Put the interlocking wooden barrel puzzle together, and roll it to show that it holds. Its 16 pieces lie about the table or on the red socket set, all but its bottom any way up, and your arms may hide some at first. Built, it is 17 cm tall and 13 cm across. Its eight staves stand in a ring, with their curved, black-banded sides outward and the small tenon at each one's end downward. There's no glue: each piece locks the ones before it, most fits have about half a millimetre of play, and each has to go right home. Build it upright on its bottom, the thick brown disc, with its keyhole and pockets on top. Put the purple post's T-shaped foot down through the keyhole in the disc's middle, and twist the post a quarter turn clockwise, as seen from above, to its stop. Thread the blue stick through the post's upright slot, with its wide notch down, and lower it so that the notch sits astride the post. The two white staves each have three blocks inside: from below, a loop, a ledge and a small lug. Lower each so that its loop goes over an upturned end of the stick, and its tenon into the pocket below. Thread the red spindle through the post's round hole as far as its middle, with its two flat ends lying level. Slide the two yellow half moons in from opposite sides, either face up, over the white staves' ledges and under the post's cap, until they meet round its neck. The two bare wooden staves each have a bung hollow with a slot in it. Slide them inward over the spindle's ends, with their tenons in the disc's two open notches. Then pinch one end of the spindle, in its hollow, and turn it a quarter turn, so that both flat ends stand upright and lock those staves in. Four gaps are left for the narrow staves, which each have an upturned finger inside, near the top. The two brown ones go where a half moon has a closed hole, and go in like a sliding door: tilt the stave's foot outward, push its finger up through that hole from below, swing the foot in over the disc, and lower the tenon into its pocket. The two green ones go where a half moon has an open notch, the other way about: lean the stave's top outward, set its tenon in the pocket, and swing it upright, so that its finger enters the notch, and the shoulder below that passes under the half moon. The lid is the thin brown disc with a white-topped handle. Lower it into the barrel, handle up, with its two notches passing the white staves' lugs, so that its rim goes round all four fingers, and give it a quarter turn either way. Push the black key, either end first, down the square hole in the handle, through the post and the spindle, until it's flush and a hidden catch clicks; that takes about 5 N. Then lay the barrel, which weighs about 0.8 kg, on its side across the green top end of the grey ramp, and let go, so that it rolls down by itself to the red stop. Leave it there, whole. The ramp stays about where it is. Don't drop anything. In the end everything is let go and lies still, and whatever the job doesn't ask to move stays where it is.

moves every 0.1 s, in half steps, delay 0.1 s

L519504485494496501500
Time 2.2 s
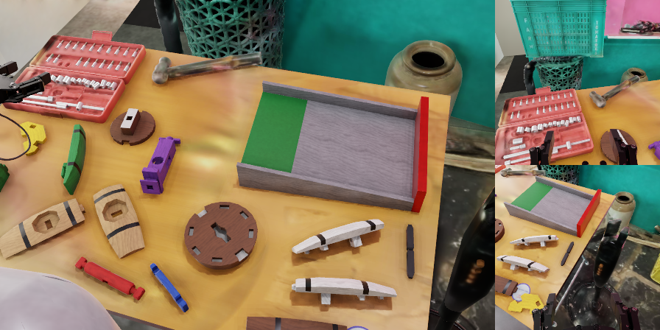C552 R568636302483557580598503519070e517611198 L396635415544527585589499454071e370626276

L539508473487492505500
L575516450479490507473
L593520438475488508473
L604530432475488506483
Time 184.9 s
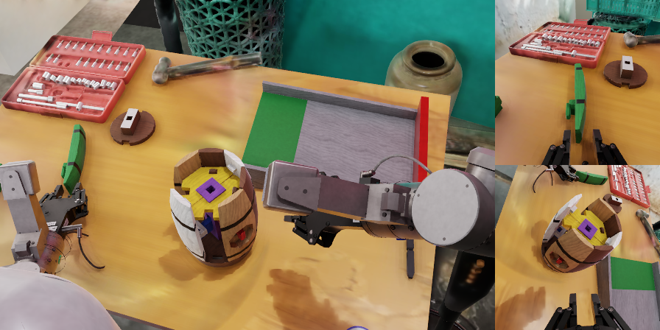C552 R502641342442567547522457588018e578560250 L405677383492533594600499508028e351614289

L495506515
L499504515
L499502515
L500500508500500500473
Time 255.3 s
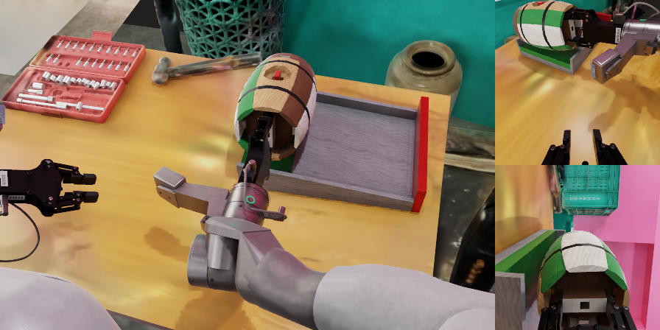C552 R496652389524513596503401513052e539608284 L429651362585547526529500404028e329566303

R498476509508500498490
R496476509508498500490
R498478509506498501490
R500478508506500499490
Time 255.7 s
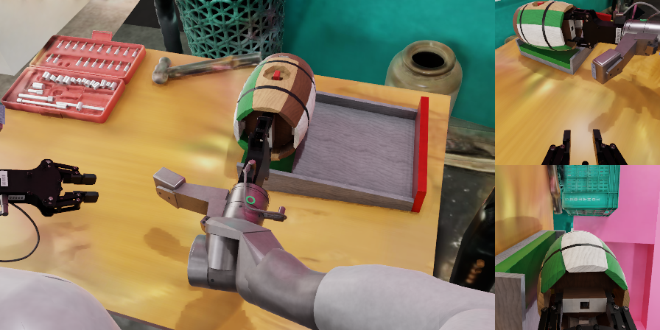C552 R496652389523513596504401513052e539608284 L429651362585547526529500404028e329566303

R500478508506500499490
R498478509506500499490
R498478509508500498490
R496478509508500498490
R498478509506500499490
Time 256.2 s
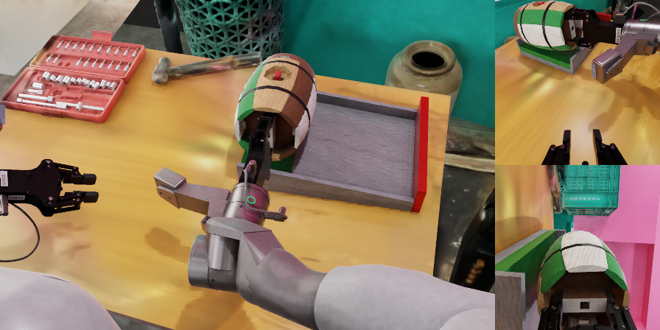C552 R497652389524513596503401513052e539608284 L429651362585547526529500404028e329566303

R497478507506500499490
R497478507506498499490
R497482507506498501490
R496486509
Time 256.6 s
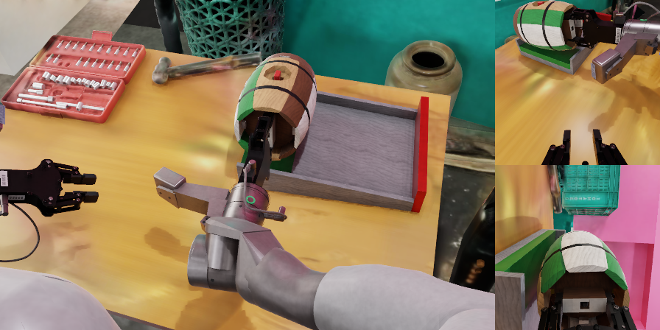C552 R496652389523513596504401513052e539608284 L429651362585547526529500404028e329566303

R498488509
R497488507
R497490507
R497492507504500499490
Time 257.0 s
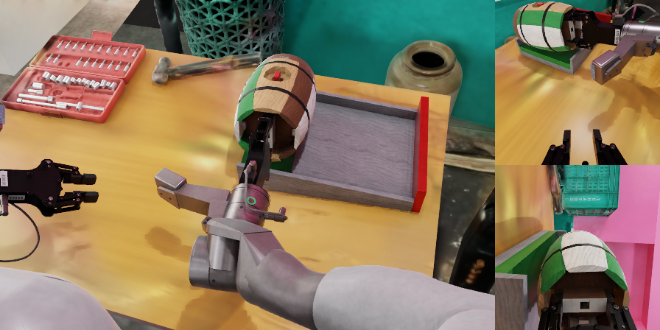C552 R496653390523513596504401512052e539609284 L429651362585547526529500404028e329566303

R497494507
R497496505500500500490
R499496504
R499498504
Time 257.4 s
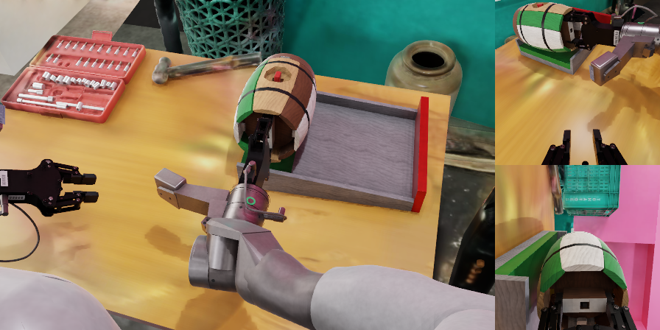C552 R496653390523513596504401513052e538609284 L429651362585547526529500404028e329566303

R499500504
R499500504
hold
hold
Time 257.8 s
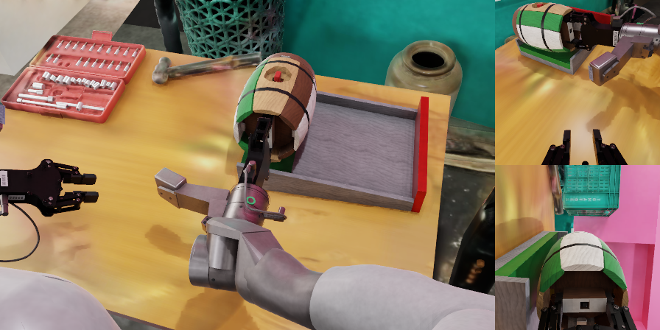C552 R496654390523513596504401512052e538609285 L429651362585547526529500404028e329566303

hold
hold
R500498498500500500514
R499498494498500500508
R500494465500500500506
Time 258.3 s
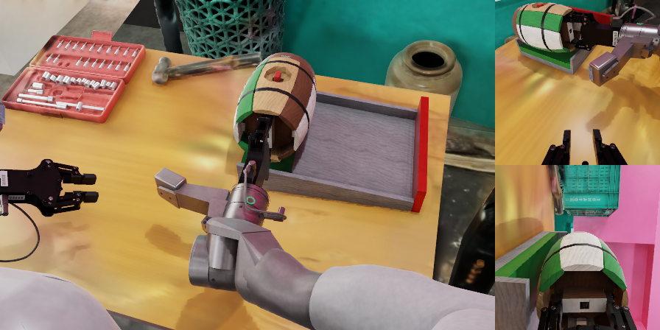C552 R496653390523513596504401512056e538609284 L429651362585547526529500404028e329566303

R502492436
R497490423
R494484426
R494480444
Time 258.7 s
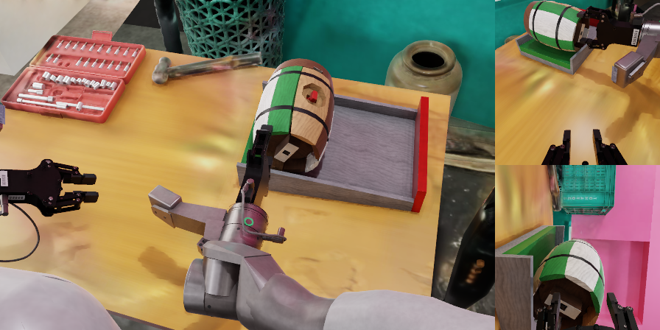C552 R496650379523512597503401511060e542610279 L429651362585547526529500404028e329566303

R493480461
R498486480
R500500492e505504485
R501504496e499506488
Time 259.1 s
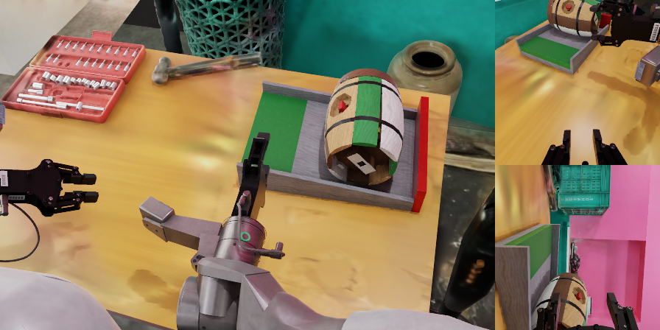C552 R494646373522511597504401510060e545610275 L429651362585547526529500404028e329566303

R503508495
R502504498
R503506495e503496503
R503508493e507490511
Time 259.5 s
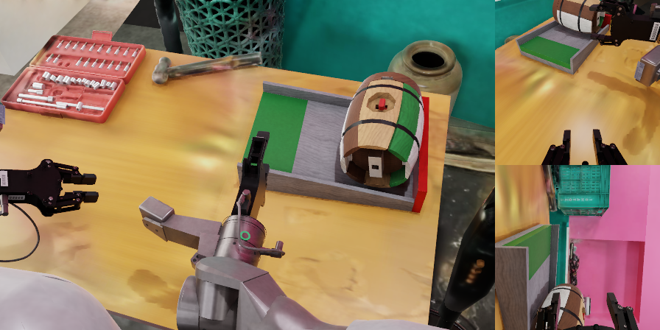C552 R495646372522512597504401511060e545612272 L429651362585547526529500404028e329566303

hold
hold
hold
hold
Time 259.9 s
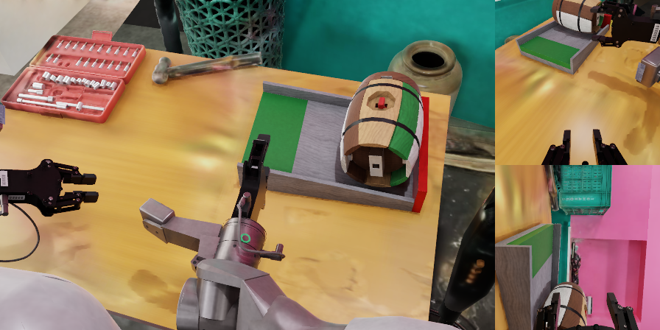C552 R495647372522512597504401511060e545611273 L429651362585547526529500404028e329566303

hold
hold
hold
hold
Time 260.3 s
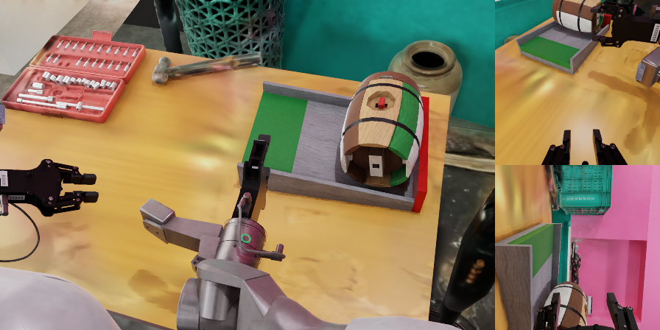C552 R495647372522512597504401511060e545611273 L429651362585547526529500404028e329566303

hold
hold
hold
hold
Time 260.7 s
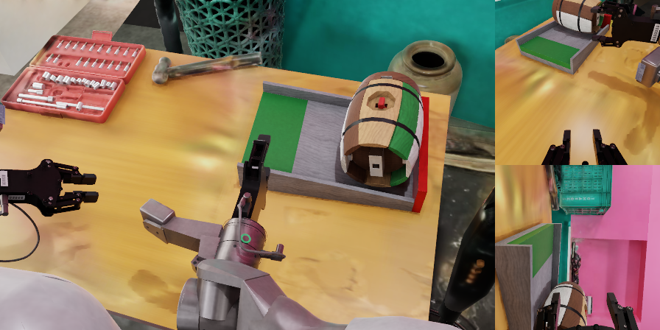C552 R495647372522512597504401511060e545611273 L429651362585547526529500404028e329566303

hold
hold
hold
hold
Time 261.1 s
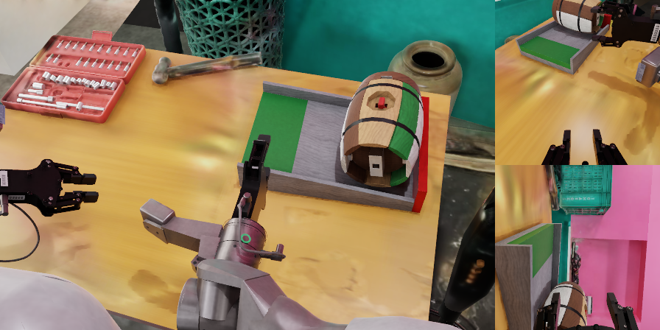C552 R495647372522512597504401511060e545611273 L429651362585547526529500404028e329566303

done
